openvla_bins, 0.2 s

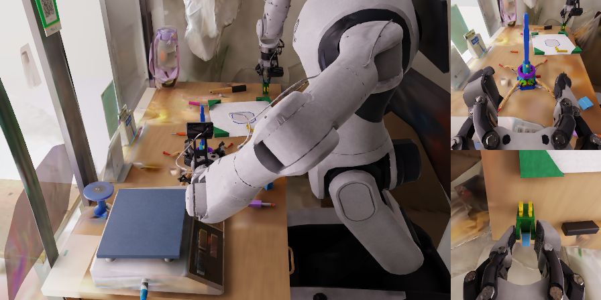R 183 -310 1746, 0 81 58, -99 6 -9, 29. L -58 -10 1083, -9 -50 86, 100 -5 8, 81. Camera 825, 0 -82 -58

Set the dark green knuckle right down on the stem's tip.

128 111 115 128 128 128 24 128 128 128 128 128 128 174
